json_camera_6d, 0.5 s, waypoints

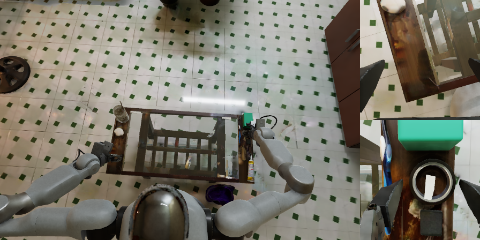R 442 87 1527, 1 2 100, 100 6 -1, 69. L -369 181 1318, 12 -5 99, 95 31 -10, 98. Camera 1473, 1 -36 -93
{"right": {"position": [0.442, 0.087, 1.527], "rotation": [0.063, -0.998, 0.018, 0.998, 0.062, -0.012], "gripper": 0.069}, "left": {"position": [-0.369, 0.181, 1.318], "rotation": [0.303, -0.950, -0.082, 0.945, 0.310, -0.101], "gripper": 0.098}}

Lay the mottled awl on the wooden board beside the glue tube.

{"right": {"position": [0.363, 0.102, 1.466], "rotation": [0.126, -0.991, 0.052, 0.992, 0.124, -0.032], "gripper": 0.050}, "left": {"position": [-0.369, 0.181, 1.318], "rotation": [0.303, -0.950, -0.081, 0.945, 0.310, -0.102], "gripper": 0.098}}
